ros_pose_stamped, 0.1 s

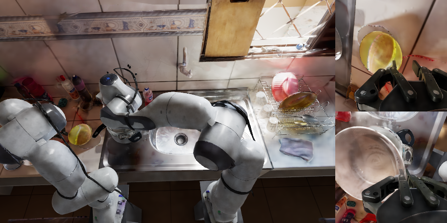R 347 223 271, 2 12 -99, -99 -10 -3, 7. L 369 615 92, 8 -32 -94, -25 91 -33, 43. Camera -148 -33 1152, 53 -1 -85, -4 -100 -2
right_pose: {position: {x: 0.3473, y: 0.2228, z: 0.2714}, orientation: {x: -0.742, y: 0.668, z: 0.034, w: 0.050}}
right_gripper: {position: 0.0070}
left_pose: {position: {x: 0.3690, y: 0.6146, z: 0.0920}, orientation: {x: -0.130, y: 0.977, z: -0.168, w: 0.019}}
left_gripper: {position: 0.0425}

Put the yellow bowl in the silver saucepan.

right_pose: {position: {x: 0.3463, y: 0.2246, z: 0.2470}, orientation: {x: -0.739, y: 0.671, z: 0.035, w: 0.060}}
right_gripper: {position: 0.0000}
left_pose: {position: {x: 0.3701, y: 0.6116, z: 0.0810}, orientation: {x: -0.130, y: 0.977, z: -0.166, w: 0.020}}
left_gripper: {position: 0.0428}
